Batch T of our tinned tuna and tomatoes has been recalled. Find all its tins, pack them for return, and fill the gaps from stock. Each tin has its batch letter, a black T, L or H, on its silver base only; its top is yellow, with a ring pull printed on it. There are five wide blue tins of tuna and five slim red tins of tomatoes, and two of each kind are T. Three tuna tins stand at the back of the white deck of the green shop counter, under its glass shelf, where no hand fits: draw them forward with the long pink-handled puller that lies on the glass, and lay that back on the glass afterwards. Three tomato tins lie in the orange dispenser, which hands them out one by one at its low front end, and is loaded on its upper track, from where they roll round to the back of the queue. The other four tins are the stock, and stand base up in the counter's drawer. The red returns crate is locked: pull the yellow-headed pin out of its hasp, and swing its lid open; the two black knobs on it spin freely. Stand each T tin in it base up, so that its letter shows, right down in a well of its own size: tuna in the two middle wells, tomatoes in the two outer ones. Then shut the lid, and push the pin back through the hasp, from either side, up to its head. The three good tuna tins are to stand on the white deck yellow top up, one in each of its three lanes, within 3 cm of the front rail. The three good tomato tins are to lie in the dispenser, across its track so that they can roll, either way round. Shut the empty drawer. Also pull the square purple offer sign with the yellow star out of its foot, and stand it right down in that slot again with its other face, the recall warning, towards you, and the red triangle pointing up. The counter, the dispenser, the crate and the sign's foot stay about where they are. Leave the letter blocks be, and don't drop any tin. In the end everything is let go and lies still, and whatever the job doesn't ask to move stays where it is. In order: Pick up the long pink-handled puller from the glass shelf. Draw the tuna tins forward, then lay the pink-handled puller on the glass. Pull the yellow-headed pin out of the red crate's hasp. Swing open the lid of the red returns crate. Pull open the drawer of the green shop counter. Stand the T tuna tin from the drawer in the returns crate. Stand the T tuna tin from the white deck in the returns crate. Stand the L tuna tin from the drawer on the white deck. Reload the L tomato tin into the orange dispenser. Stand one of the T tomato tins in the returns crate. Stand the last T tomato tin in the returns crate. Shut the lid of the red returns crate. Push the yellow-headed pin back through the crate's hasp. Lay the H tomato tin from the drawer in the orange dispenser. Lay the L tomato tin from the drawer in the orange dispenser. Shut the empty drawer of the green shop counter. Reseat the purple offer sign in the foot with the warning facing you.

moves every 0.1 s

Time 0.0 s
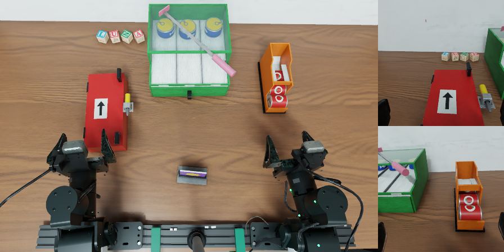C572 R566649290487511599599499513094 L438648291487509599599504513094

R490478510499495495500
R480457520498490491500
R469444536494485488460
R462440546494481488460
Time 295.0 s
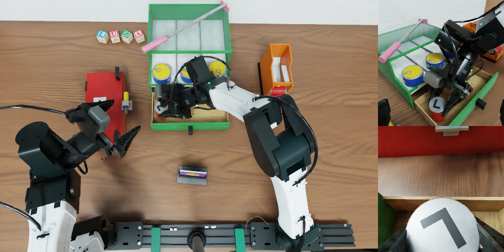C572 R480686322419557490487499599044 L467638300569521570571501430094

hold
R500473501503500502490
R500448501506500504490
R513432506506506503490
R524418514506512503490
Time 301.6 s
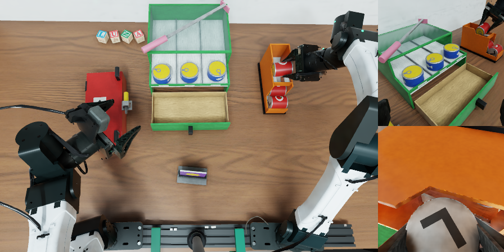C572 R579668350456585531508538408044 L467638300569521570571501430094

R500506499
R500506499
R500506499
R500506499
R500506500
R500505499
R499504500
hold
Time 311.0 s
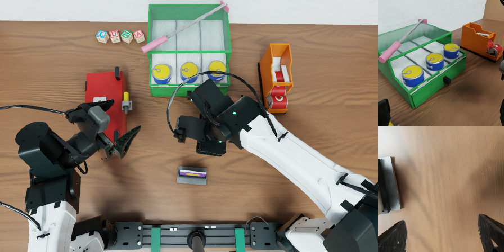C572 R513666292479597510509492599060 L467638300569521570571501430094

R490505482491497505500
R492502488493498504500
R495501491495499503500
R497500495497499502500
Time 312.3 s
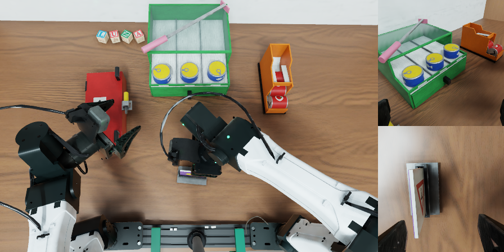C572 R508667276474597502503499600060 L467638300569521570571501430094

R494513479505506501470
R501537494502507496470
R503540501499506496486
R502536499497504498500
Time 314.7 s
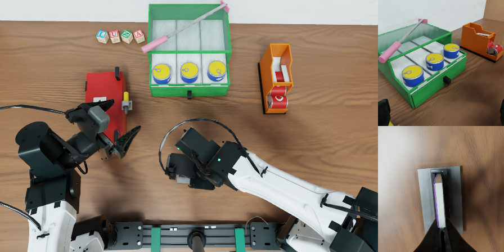C572 R507679270473596502508500600005 L467638300569521570571501430094

R499449512505512513497
R494438524502525518497
R494454528491537516497
R494467528483544514497
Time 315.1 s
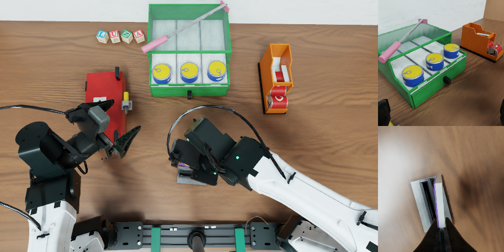C572 R507667276464593509530502595005 L467638300569521570571501430094

R496472523478547513497
R495473522477548514497
R495470522477549515497
R496468523476549516497
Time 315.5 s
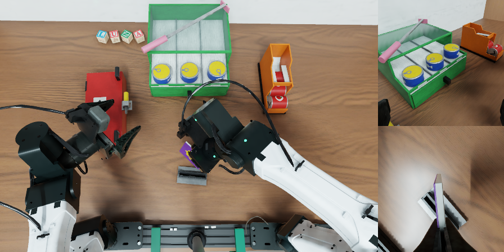C572 R507663281459591508565522573005 L467638300569521570571501430094

R497467523475549516497 L517488498505505511460
R498467523475548515497 L534475497510509522460
R499467522474548515497 L553470496516517534468
R500467523474548516497 L561469496520520541486
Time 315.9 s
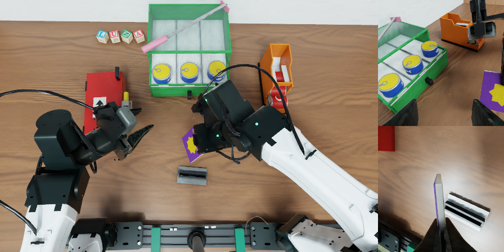C572 R508655288452587508586546521005 L483634295576534555555513417044

R501467523473547516497 L551477498521517541494
R501466523472547516497 L536481503522512539500
R502465523471546517497 L517496505514505524500
R503465523471546517497 L507508504506501510500
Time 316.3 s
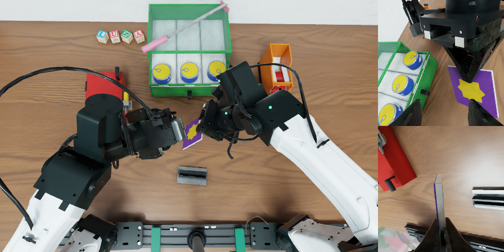C572 R510648295445583510577555467005 L497631292572551547530539413041

R504465522471545517497 L499509503501498503500
R504465521470544517497 L499508501
R507465521474540516497 L499508499
R508466521477536515497 L500508499
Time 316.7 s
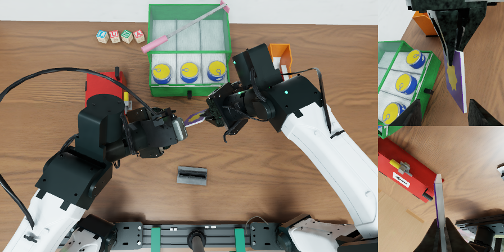C572 R512641301439578513546548426005 L497631293571551548530540413041

R501481508484522510497 L500508499
R493497497489510506497 L499508499
R492500494493503503497 L499505500
R495501496496501502497 L500502500
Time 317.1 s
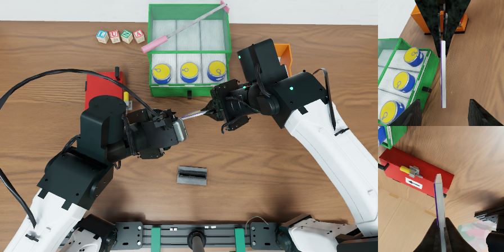C572 R512640302437577513533542415005 L497633292570553548530540413041

R497499497498501502497
R498498497
R498497497
R498495498
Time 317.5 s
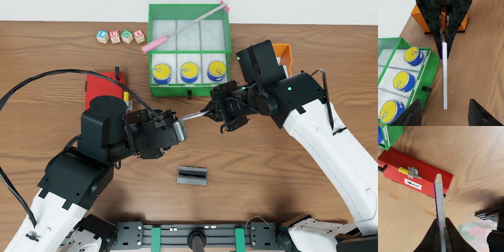C572 R512641301437577512532540414005 L497633293570553548530540413041

R498495498
R499495498
R499496499
R500496499
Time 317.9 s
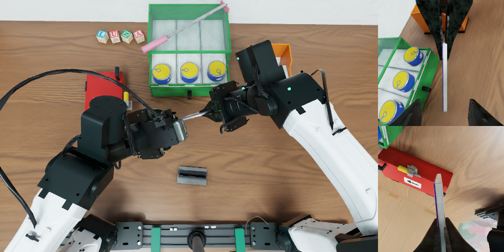C572 R512640301436576512532540414005 L497633292570553548530539413041

R500496499
R500497500
R500497500
R500497500
R500498500
hold
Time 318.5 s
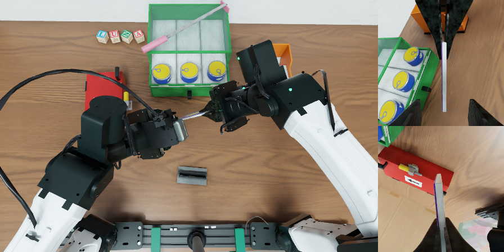C572 R511640301436576512532541414005 L497633292570553548530539413041

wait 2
L506506507500499501500
L512512514501498502500
L515518516500498502500
L514519515499497502500
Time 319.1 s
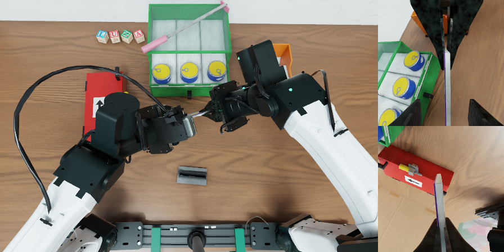C572 R511640301436576512532541414005 L502636297570552549529541414041

L512515513499496502500
L509513513499496502500
L506508506498498500500
L505504499498501499500
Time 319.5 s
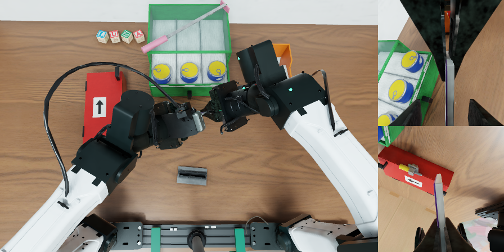C572 R511640301436576512532541414005 L506640300569553550530541414041

L504500497499502498500
L503499498
L502500497
L502500497
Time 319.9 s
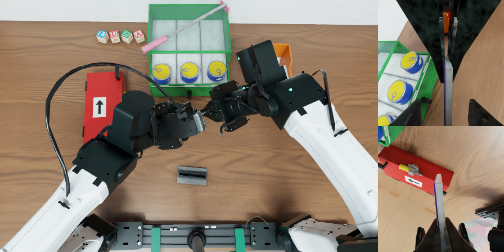C572 R511640301436576512532541414005 L506640299569553549530541414041

L502499497
L502499498
L501499499
hold
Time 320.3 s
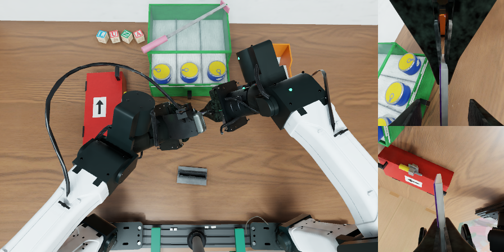C572 R511640301436576512532541414005 L507640299570552548530540413041

hold
hold
hold
L499499501500500500460
